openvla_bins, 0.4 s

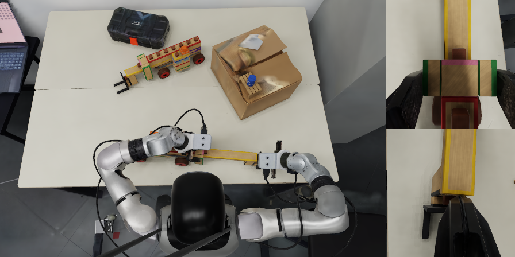R 234 100 958, -55 0 83, 1 -100 0, 0. L 22 75 941, 54 31 78, -9 94 -31, 63. Camera 1034, -1 -32 -95

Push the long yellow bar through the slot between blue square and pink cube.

128 128 128 128 127 128 0 129 129 128 128 128 128 71
